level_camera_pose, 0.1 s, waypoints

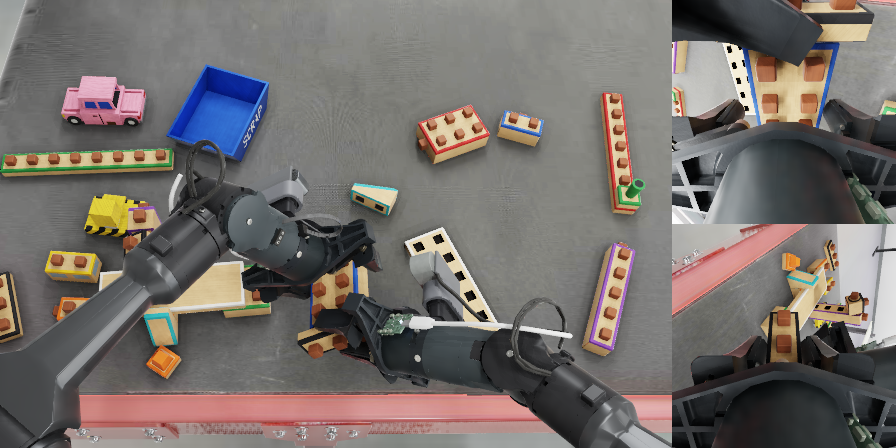R 28 698 226, -73 60 32, -54 -80 27, 31. L 24 707 303, 50 86 9, -85 51 -16, 77. Camera 840, 3 88 47, 100 -3 0
R507674306427560532446420527031 L506677326550586509415551484077

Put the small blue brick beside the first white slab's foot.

R507674307427559533447419526000 L506677326550586509415551485077
